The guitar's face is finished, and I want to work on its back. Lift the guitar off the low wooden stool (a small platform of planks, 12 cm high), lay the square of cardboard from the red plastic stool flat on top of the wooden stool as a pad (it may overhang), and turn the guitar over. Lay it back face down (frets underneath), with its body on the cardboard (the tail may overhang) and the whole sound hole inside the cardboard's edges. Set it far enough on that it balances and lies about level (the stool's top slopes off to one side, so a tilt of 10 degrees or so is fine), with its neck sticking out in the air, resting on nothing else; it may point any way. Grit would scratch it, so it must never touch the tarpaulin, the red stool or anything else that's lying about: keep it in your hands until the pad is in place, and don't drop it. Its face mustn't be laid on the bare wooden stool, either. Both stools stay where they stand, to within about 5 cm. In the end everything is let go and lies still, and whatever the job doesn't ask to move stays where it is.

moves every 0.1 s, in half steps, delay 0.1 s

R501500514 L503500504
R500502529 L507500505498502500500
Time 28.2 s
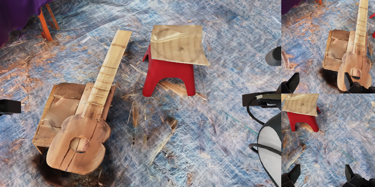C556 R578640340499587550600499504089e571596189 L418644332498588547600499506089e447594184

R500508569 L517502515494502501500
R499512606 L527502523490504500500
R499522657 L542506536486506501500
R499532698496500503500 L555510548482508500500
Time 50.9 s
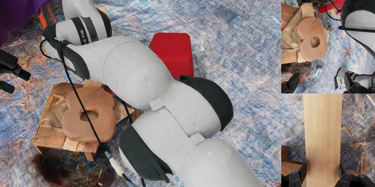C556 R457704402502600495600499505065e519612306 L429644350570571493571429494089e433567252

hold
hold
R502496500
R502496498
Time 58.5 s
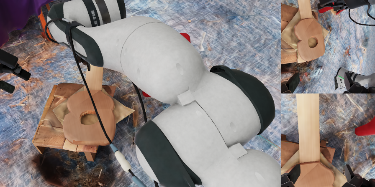C556 R470683395503600494600497505089e527594297 L429644350570571493571429494089e433567252

hold
hold
hold
hold
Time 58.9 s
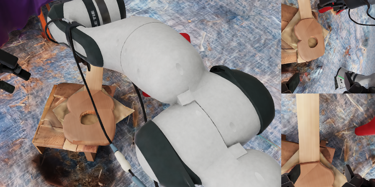C556 R470683395503600494600497505089e527594297 L429644350570571493571429494089e433567252

done
